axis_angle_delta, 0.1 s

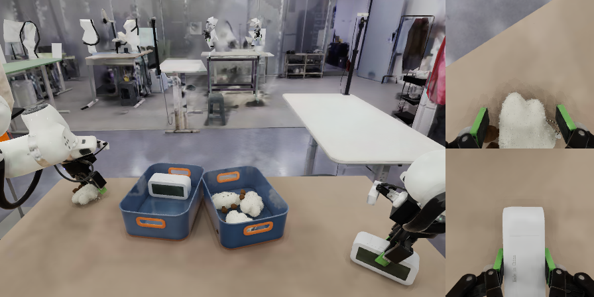R 395 -409 50, 21 27 -94, 80 -61 0, 47. L 731 429 17, 30 -16 -94, -48 -88 0, 83. Camera -83 -17 554, 91 -1 -42, -1 -100 0

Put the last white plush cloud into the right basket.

right position: 0.0 0.0 0.3; rotation: -0.59 -0.80 -0.07 0.1; gripper: 0.7
left position: 0.0 0.0 0.0; rotation: 0.47 -0.88 -0.05 0.2; gripper: 7.9
